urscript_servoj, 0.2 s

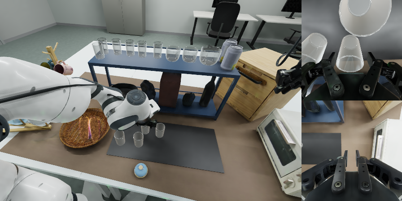R joints 6 -31 -4 -120 -2 103 1, 438 -373 404, 26 2 -97, 5 -100 0, 22. L joints -5 -7 -30 -150 20 158 -51, 430 139 60, 35 0 -94, 0 100 0, 72. Camera -36 26 700, 72 13 -68, 19 -98 2
servoj([0.1000, -0.5355, -0.0645, -2.0974, -0.0321, 1.8020, 0.0232]) # right
rq_move(192) # right
servoj([-0.0924, -0.1304, -0.5229, -2.6207, 0.3567, 2.7656, -0.8825]) # left
rq_move(46) # left

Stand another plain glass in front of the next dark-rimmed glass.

servoj([-0.0871, -0.1212, -0.5287, -2.6083, 0.3583, 2.7608, -0.8835]) # left
rq_move(47) # left
